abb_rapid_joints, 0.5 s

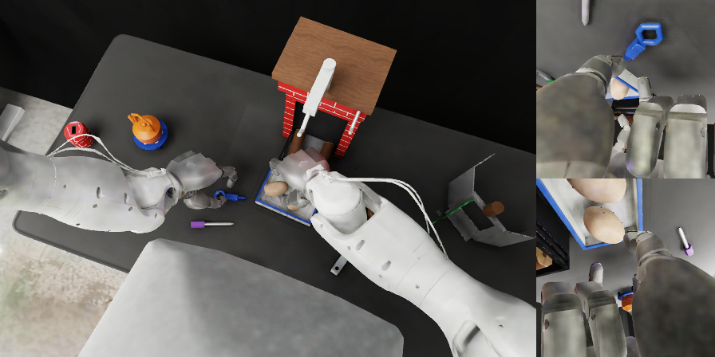R joints 71 -26 -4 78 -117 6 -8, 450 31 74, 1 19 -98, -89 -45 -10, 42, tips -49 -73 198, -47 -121 197, -22 -78 96, -3 -81 91, 17 -87 82. L joints 94 -40 -54 90 -81 -38 -15, 405 150 48, 2 -34 -94, 99 -9 6, 24, tips -41 86 193, -40 117 193, -17 82 97, 2 84 90, 22 86 82. Camera 197 -12 875, 30 9 -95, 28 -96 0
T_ROB_R: MoveAbsJ [70.5,-26.3,-4.2,77.8,-116.9,6.3,-7.6], vmax, fine, tool0;
T_ROB_R: g_MoveTo 41.5;
T_ROB_R: Set_thumb [-49.4,-72.8,197.6];
T_ROB_R: Set_index [-47.1,-121.3,197.0];
T_ROB_R: Set_middle [-22.4,-77.5,96.0];
T_ROB_R: Set_ring [-3.2,-81.5,91.0];
T_ROB_R: Set_little [16.6,-86.7,82.2];
T_ROB_L: MoveAbsJ [94.1,-40.0,-54.3,90.2,-80.8,-37.8,-15.1], vmax, fine, tool0;
T_ROB_L: g_MoveTo 24.1;
T_ROB_L: Set_thumb [-40.9,85.9,193.1];
T_ROB_L: Set_index [-39.6,116.5,192.8];
T_ROB_L: Set_middle [-16.6,81.8,97.2];
T_ROB_L: Set_ring [1.8,83.6,90.2];
T_ROB_L: Set_little [22.1,85.8,82.1];

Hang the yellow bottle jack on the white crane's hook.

T_ROB_R: MoveAbsJ [66.7,-32.5,-5.8,96.6,-116.6,8.8,-17.2], vmax, fine, tool0;
T_ROB_R: g_MoveTo 55.7;
T_ROB_R: Set_thumb [-50.9,-69.5,198.4];
T_ROB_R: Set_index [-48.6,-125.1,197.7];
T_ROB_R: Set_middle [-22.4,-77.6,95.9];
T_ROB_R: Set_little [16.5,-86.8,82.1];
T_ROB_L: MoveAbsJ [94.2,-40.0,-54.3,90.2,-80.8,-37.8,-15.1], vmax, fine, tool0;
T_ROB_L: g_MoveTo 27.4;
T_ROB_L: Set_thumb [-40.5,86.6,192.8];
T_ROB_L: Set_index [-39.3,115.9,192.6];
